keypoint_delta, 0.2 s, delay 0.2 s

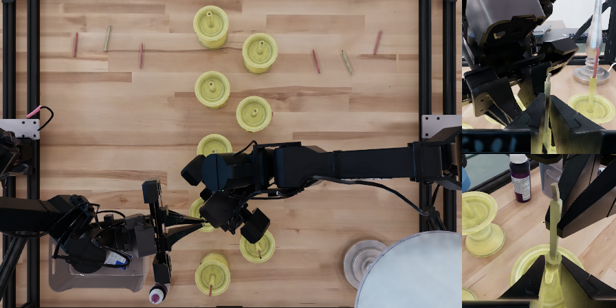R -49 741 -119, -55 61 -57, -72 1 70, 10. L -62 697 -126, 99 10 12, 12 7 -99, 3. Camera 852, 0 100 0, 100 0 0

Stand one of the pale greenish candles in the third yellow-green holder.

R500500500493500508507499494 L500506504500501502501504494
